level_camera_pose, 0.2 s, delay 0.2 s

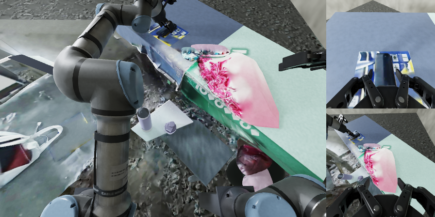R 369 324 301, -2 87 50, 100 1 2, 87. L 24 568 820, 37 85 38, 72 0 -70, 75. Camera 917, 0 89 46, 100 0 0
R592581325498587550600501502087 L506642455537585538572500430075

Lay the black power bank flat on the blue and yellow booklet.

L503627451537585538572500430088
